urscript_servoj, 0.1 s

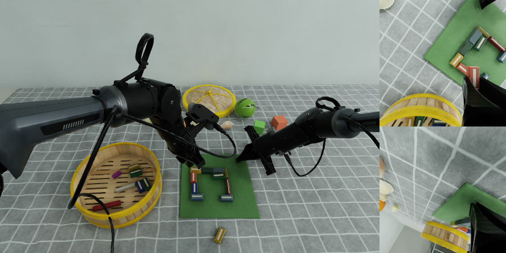R joints 6 117 -66 53 46 33, 382 -130 19, 10 60 -79, -89 -30 -34, 0. L joints -37 106 -83 -7 55 20, 327 25 94, 13 -22 -97, -81 -59 2, 15. Camera 4 27 507, 73 -1 -68, -1 -100 0
servoj([0.0977, 2.0395, -1.1534, 0.9207, 0.8051, 0.5754]) # right
rq_move(255) # right
servoj([-0.6437, 1.8529, -1.4416, -0.1201, 0.9525, 0.3404]) # left
rq_move(217) # left

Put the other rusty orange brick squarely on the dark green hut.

servoj([0.0980, 2.0419, -1.1533, 0.9108, 0.8045, 0.5793]) # right
servoj([-0.6633, 1.9249, -1.5062, -0.2158, 0.9317, 0.5976]) # left
rq_move(231) # left
